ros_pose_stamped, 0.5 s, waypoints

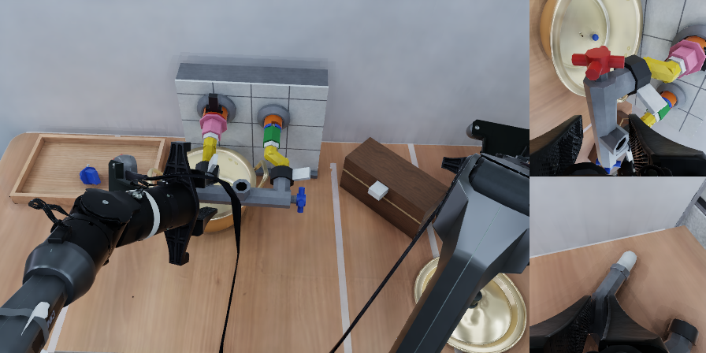R 477 -422 22, 69 -25 -68, -30 -95 4, 15. L 284 70 152, 69 -39 -61, 66 1 75, 41. Camera -133 -41 702, 64 4 -77, 6 -100 0
right_pose: {position: {x: 0.4769, y: -0.4219, z: 0.0216}, orientation: {x: 0.907, y: -0.131, z: 0.392, w: 0.079}}
right_gripper: {position: 0.0149}
left_pose: {position: {x: 0.2843, y: 0.0697, z: 0.1523}, orientation: {x: 0.688, y: 0.574, z: 0.156, w: 0.416}}
left_gripper: {position: 0.0410}

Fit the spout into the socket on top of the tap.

right_pose: {position: {x: 0.4762, y: -0.4200, z: 0.0515}, orientation: {x: 0.908, y: -0.131, z: 0.389, w: 0.077}}
right_gripper: {position: 0.0000}
left_pose: {position: {x: 0.2839, y: 0.0699, z: 0.1515}, orientation: {x: 0.689, y: 0.574, z: 0.154, w: 0.415}}
left_gripper: {position: 0.0423}
